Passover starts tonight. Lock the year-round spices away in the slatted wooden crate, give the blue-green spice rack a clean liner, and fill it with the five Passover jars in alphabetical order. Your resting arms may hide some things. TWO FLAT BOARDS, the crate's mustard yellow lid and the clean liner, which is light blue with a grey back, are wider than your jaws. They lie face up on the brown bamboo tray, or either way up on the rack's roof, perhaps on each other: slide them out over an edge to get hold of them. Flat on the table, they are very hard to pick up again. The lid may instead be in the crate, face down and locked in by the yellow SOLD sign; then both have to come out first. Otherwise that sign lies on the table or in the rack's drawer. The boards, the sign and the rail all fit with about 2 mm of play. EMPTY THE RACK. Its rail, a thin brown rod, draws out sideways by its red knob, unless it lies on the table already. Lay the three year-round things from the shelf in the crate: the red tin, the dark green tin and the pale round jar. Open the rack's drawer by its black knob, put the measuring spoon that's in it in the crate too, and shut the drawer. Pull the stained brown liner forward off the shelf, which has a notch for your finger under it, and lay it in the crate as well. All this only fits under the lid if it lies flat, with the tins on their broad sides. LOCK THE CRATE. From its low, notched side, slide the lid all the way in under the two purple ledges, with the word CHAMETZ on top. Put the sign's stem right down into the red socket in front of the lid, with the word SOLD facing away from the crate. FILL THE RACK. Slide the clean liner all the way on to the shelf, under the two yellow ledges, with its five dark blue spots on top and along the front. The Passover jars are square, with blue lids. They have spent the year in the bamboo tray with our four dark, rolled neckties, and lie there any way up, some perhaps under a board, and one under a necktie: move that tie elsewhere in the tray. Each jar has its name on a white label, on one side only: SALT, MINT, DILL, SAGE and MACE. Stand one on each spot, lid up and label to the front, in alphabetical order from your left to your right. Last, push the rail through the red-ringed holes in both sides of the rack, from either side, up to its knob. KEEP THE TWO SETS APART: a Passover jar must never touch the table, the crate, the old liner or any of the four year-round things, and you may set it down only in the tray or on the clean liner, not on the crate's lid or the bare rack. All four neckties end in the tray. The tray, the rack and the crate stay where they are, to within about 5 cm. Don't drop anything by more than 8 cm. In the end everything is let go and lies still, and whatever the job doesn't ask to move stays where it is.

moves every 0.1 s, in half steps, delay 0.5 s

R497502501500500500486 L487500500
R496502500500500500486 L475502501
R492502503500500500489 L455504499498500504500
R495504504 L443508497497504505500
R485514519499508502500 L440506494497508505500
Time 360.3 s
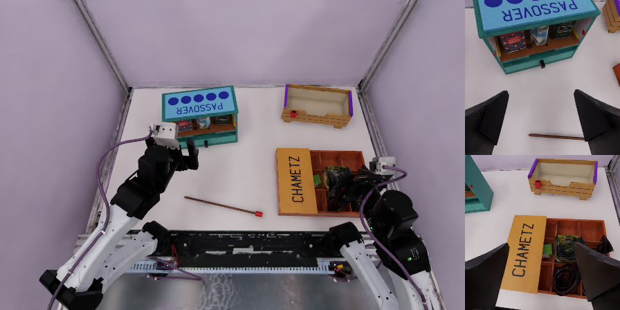C560 R579668334488519598599508511090 L457674356517533593598491485090

R487514520500514500500 L466504491498512504500
R476520537503520499500 L475506492497516505500
R490516549507536499500 L480508492497518505500
R493516562512546504500 L463506492497516505500
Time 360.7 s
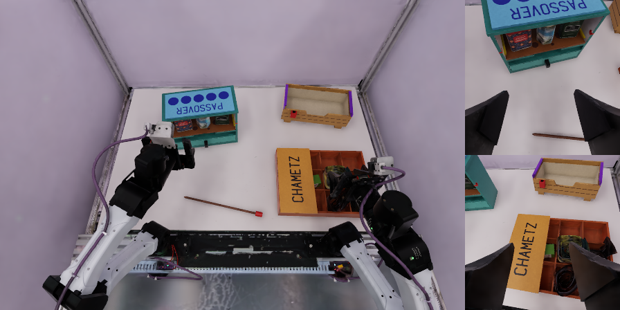C560 R577668333482518597598508517076 L451675357513535593599492489090

R465508559514532507500 L454504492499512506500
R443502558514520512500 L463504492499518506500
R455492544513514514500 L484498492501520503500
R453490543515512515500 L483496494501520503500
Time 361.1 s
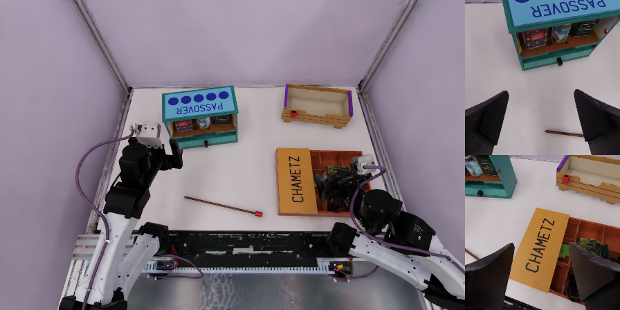C560 R568673335475522594597505524076 L443675356513536592599493489090

R450490544517512515500 L477496497500520504500
R438498551516510513500 L461496498500518504500
R451498542512508508500 L470490498502514505500
R449494541513508509500 L468480497506518505500
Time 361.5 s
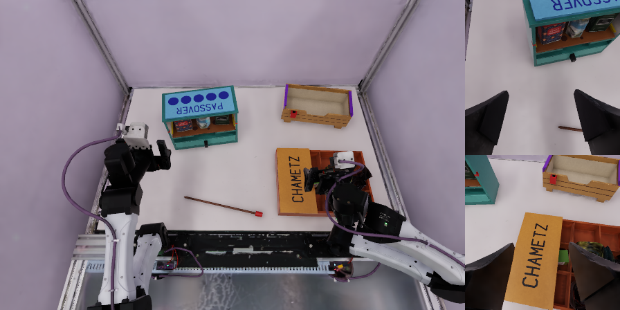C560 R560679343485521597599501515076 L432677356510538592599494491090

R447488542517508511500 L462474499507520508500
R437492548517508511500 L440474498507518508500
R453494539513508509500 L457474500507516508500
R451498538512506506500 L460482499505520507500
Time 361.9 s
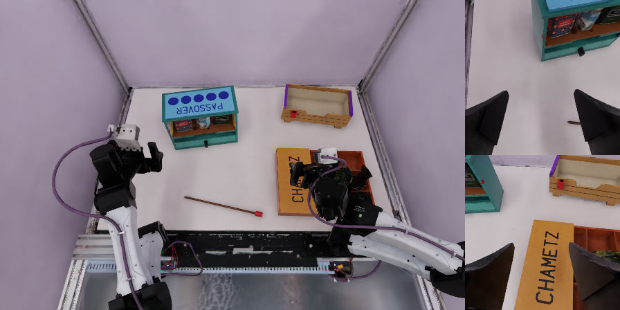C560 R551683349487519597599501513076 L424680355511543590599494491090

R450490540515506510500 L458482499505522507500
R438488547517506511500 L437474496506520510500
R451488538513506509500 L451474499509516509500
R448476540516506513500 L487480500508518506500
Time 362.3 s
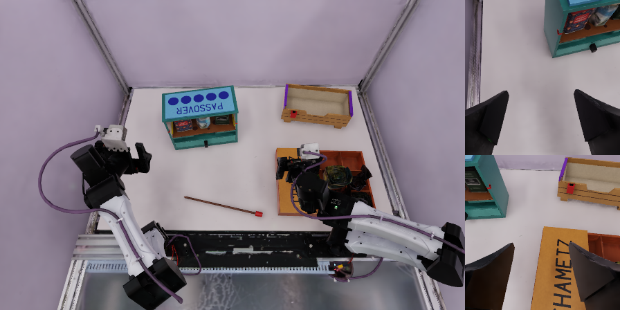C560 R541686356488517598599500512076 L414680355511544589599495490090

R441460544520508517500 L514480498509516505500
R425464554520508517500 L521472499512514504500
R445472541516508513500 L515472501510510503500
R446472539516506513500 L513472500510508503500
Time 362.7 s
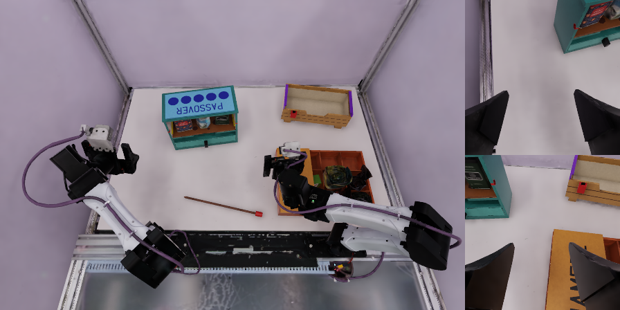C560 R533694361489517598599496512076 L403681355513546588599496487090

R442466542516506513500 L511474501508506502500
R427472550516508513500 L506480501506504501500
R443478540513506509500 L503490499
R447480538513506509500
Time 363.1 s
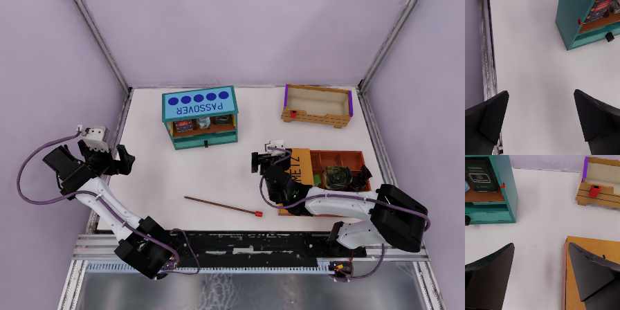C560 R523696367489514598599497511076 L404682355516546587598497483090

R446480539513506509500
R430480549515506510500
R446482539512506508500
R447486538511506506500
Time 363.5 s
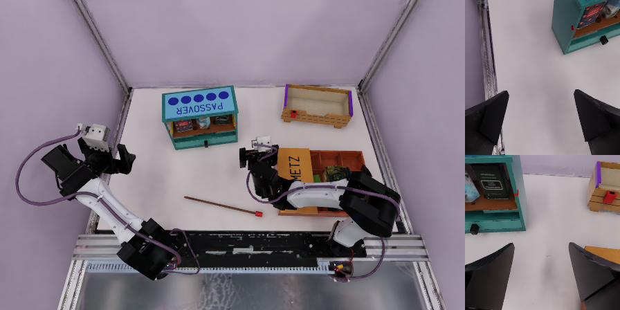C560 R514698373489510599599498511076 L405678355519542589598500480090

R446482539512508506500
R433482546513508509500
R447488538511506506500
R458490530509506505500
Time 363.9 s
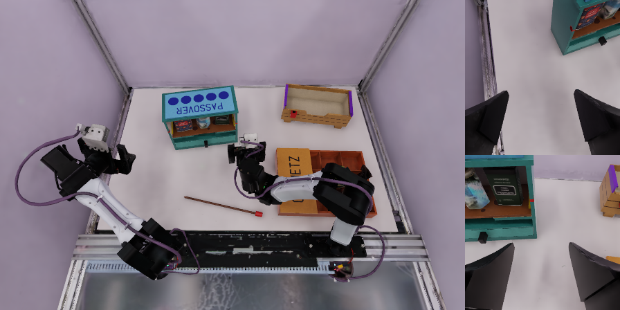C560 R504700378490507599599498511076 L405678355519542589598499480090

R464482526509506505500
R464478526508506506500
R467482524507504504500
R476484519507504504500
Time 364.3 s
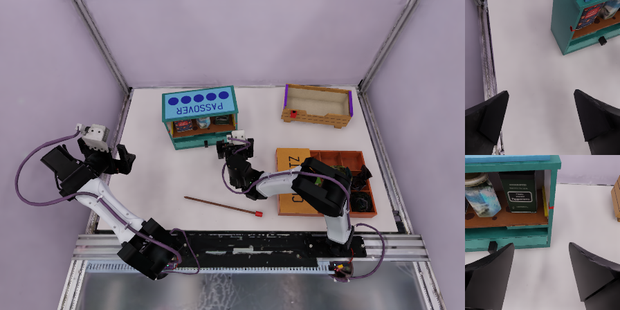C560 R495703384491504599600499510076 L405678355519542589598499480090

R481484515505504503500
R484484514505504503500
R484482514507506504500
R484482514507506504500
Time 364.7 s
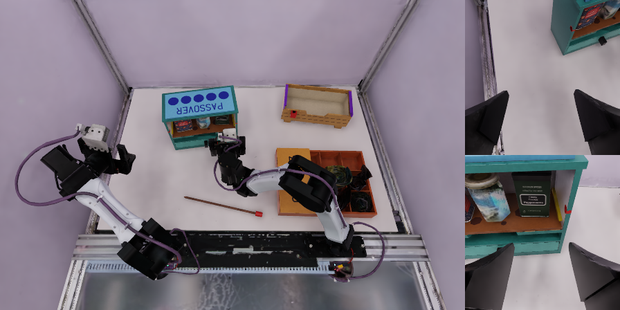C560 R489703388491503600600499509076 L405678355519542589598499480090

R484484514505506503500
R490484511504504505500
R494478508504504505500
R497478505504504505500
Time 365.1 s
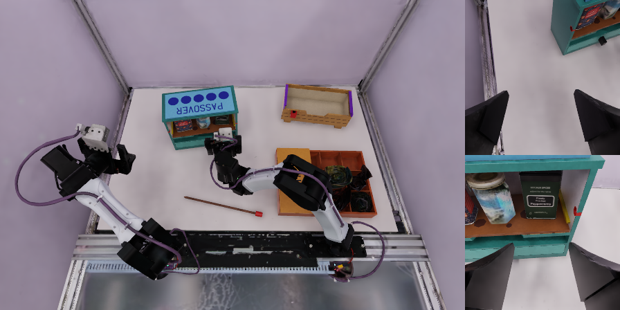C560 R487704389491502600600499509076 L405678355519542589598499480090

R498478504504504505500
R498480504504504505500
R498480504503504504500
R498482504
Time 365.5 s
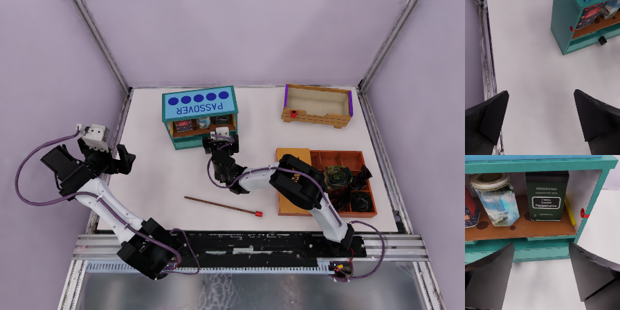C560 R485705391492501600600499508076 L405678355519542589598499480090

R499488502
R500494500
hold
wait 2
R505500521501502498500
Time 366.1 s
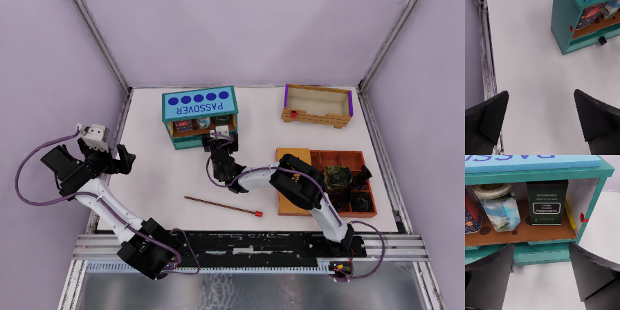C560 R484702391493499600600500507076 L405678355519542589598499480090

R510500541
R510500559
R511508571499502497500
R511512574
R505516564497498494500
R501518550497496492500
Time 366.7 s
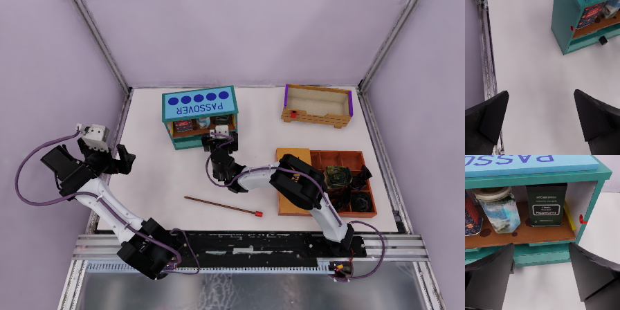C560 R484701392494499600600501506076 L405679355519543589598499480090

R499518533497494492500
R499518529497494494500
R500516527495494493500
R500512530497496494500
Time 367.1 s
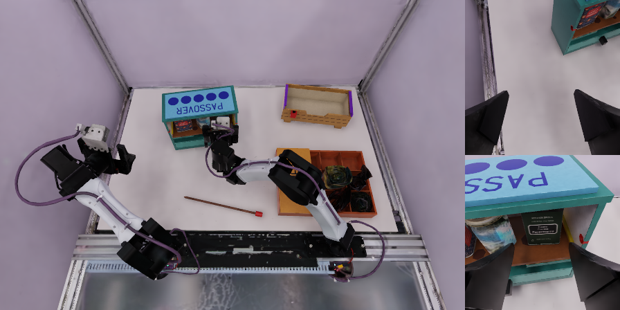C560 R486700402498497600600503502076 L405679355519543589598499480090

R503514533497496494500
R504516531497496494500
R504520527495496493500
R504518522497496494500
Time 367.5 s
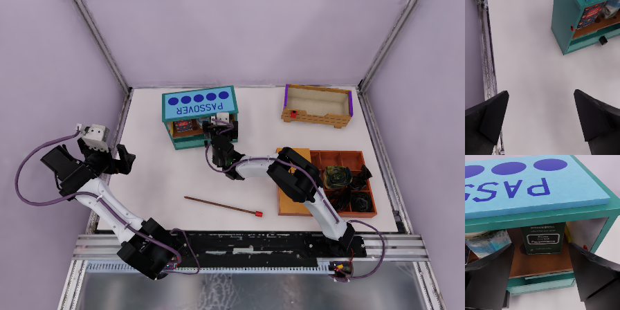C560 R485701405497497600600502503076 L405679355519543589598499480090

R503516520496496495500
R502516517496496495500
R503516515496498495500
R504516513496498495500
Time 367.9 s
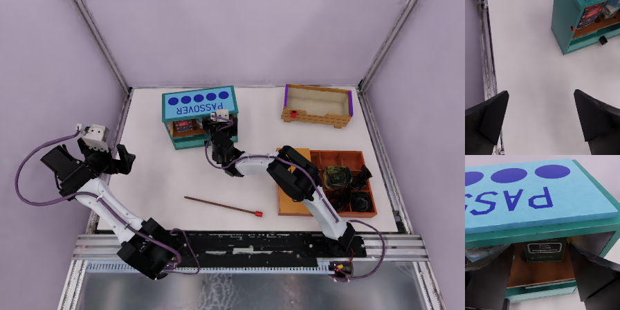C560 R485700408497497600600502503076 L405679355519543589598499480090

R504516513
R505516512497498496460
R505516512497498496460
R506514510497498496460
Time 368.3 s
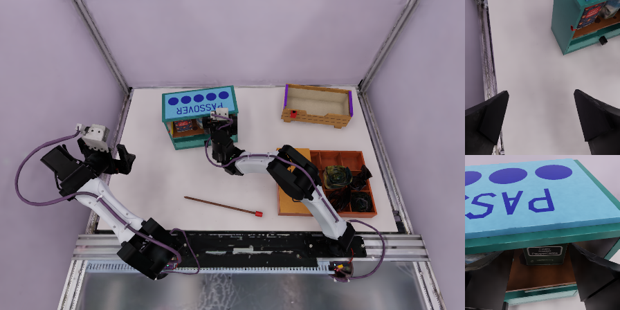C560 R484700409496497600600501504076 L405679355519543589598499480090

R503514506497498496460
R504514505497498496460
R504514502496500498460
R504512502
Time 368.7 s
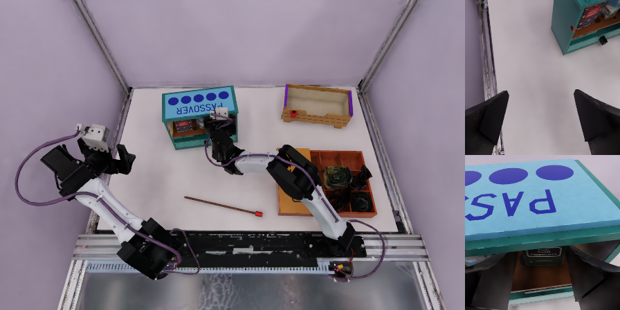C560 R485700410496497600600501504056 L405679355519543589598499480090

R504512500
R504512500
R503512499
R503512499
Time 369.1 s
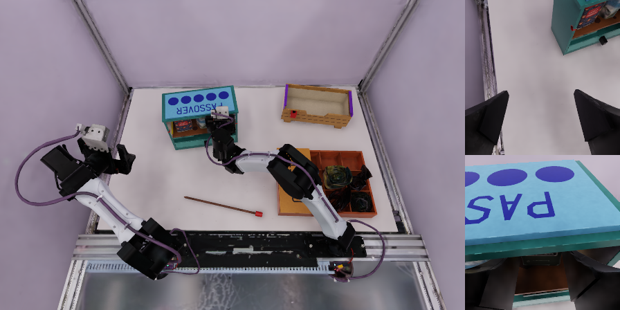C560 R485700411495497600600501505056 L405679355519543589598499480090

R503512499
R503512499
R503512499
R503512499
R503512499
R501502489
R501492480
R501492451
R502492422
R504492414
R512492403496502498490
R516490396495502497490
R517490405
R540488424489502499490
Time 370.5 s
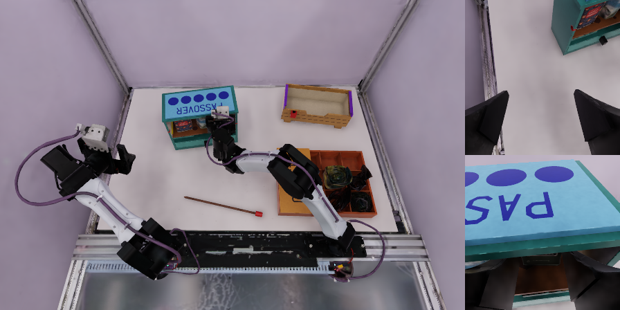C560 R486700410495498600600501505056 L405678355519543589598499480090

R562486446486504502490
R586482459481506502490
R575480469484506501490
R574446484491506513490
